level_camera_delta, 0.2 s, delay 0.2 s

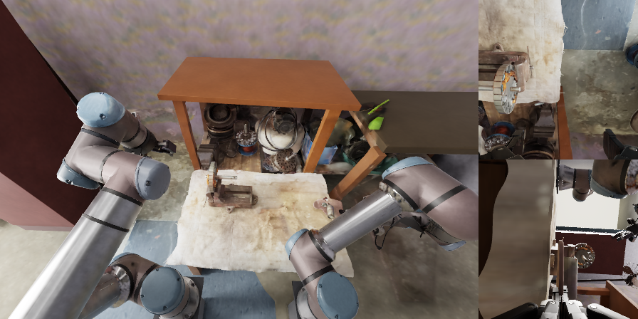R 506 867 476, -99 0 15, -1 -100 -3, 3. L -292 473 496, 0 87 49, -100 -1 1, 87. Camera 895, -1 71 70, 100 1 0

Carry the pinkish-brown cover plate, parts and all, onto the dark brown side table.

R500496500501500500498 L500500500500500500501
